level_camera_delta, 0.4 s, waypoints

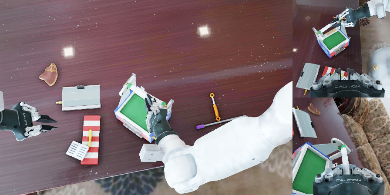R 4 969 371, -30 42 86, 33 -80 50, 15. L -246 848 248, 55 82 15, 26 0 -96, 16. Camera 1148, 0 93 36, 100 0 0

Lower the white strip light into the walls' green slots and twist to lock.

R500503497497505496485 L500500500500500500499
